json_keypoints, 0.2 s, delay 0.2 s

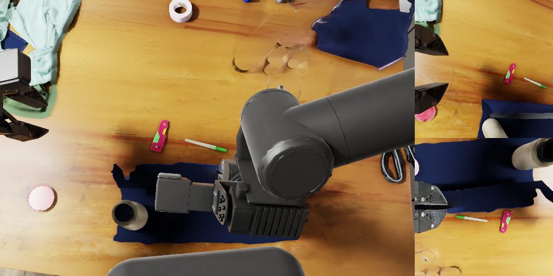R 271 -45 149, 32 11 -94, 95 -8 31, 9. L 361 290 165, 4 -32 -94, -99 -13 0, 46. Camera 149 0 845, 25 -2 -97, 0 -100 2
{"right": {"points": [232.5, -58.6, 261.9, 257.5, -44.1, 144.5, 284.8, -46.5, 153.6]}, "left": {"points": [355.5, 328.5, 278.8, 327.8, 285.3, 165.4, 393.6, 293.8, 165.4]}}

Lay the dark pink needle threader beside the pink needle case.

{"right": {"points": [203.9, -56.5, 263.2, 237.0, -42.5, 148.2, 255.7, -44.2, 155.2]}, "left": {"points": [355.5, 328.3, 278.8, 328.1, 285.2, 165.4, 393.2, 293.7, 165.4]}}
